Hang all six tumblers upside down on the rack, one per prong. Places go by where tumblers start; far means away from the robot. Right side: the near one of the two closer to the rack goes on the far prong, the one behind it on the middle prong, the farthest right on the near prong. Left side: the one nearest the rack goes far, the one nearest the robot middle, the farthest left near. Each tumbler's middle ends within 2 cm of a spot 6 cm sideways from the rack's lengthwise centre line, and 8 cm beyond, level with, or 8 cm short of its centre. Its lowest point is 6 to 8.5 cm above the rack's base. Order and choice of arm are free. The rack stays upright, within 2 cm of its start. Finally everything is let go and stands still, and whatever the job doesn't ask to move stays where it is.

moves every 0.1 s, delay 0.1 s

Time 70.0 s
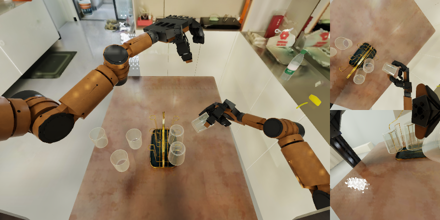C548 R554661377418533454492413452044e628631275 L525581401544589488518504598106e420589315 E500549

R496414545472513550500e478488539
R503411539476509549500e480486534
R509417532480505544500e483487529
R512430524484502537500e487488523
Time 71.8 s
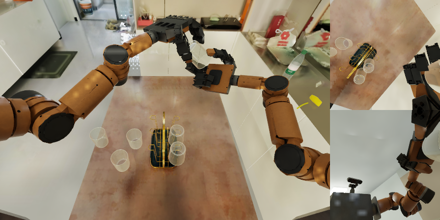C548 R536586401439423484579438497044e605618302 L525581401544589488518504598106e420589315 E500549

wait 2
L501499500500500500483
L501499501500500500483
L501499502
L501499502
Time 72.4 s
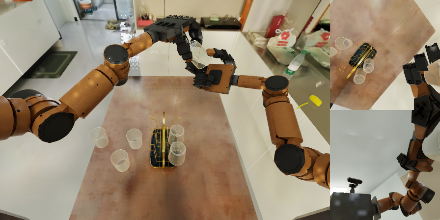C548 R536586401439423484579438497044e605618302 L526581402544589488518504598088e420589316 E500549

L501498502e492495508
L501499502e491494509
L500499503
hold
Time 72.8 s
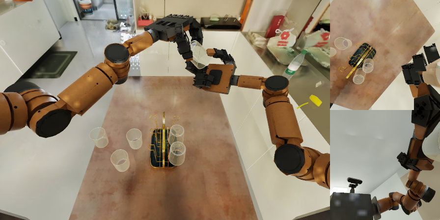C548 R536586401439423484579438497044e605618302 L526581402544589488518504598089e418587318 E500549

L500500500500500500460
L500500500500500500460
L500500500500500500485
hold
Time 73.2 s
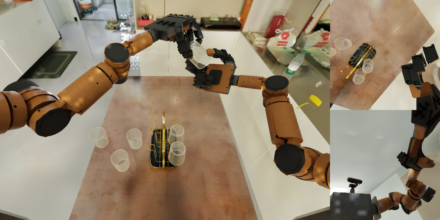C548 R536586401439423484579438497044e605618302 L526581403544589488518504598047e418586318 E500549

hold
hold
hold
R500500500500500500540
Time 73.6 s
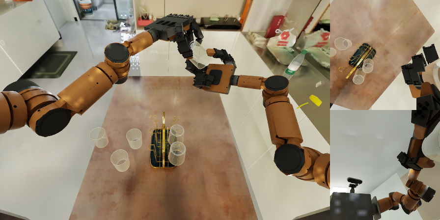C548 R536586401439423484579438497044e605618302 L526581403544589488518504598045e418586318 E500549

R500500500500500500540
R500501500500500500535
R500501500500500500524
R500500500500500500507
